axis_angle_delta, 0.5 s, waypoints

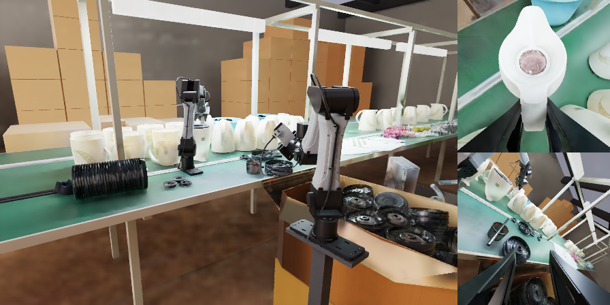R 220 -42 191, 43 90 -1, 65 -30 70, 52. L 341 811 192, 40 49 -78, 77 -64 0, 30. Camera -612 -791 418, 57 78 -24, 81 -59 0

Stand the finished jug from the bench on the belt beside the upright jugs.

right position: 0.0 0.0 0.0; gripper: 5.3
left position: -0.1 -0.2 -2.3; rotation: -0.80 0.59 0.00 2.8; gripper: 6.6
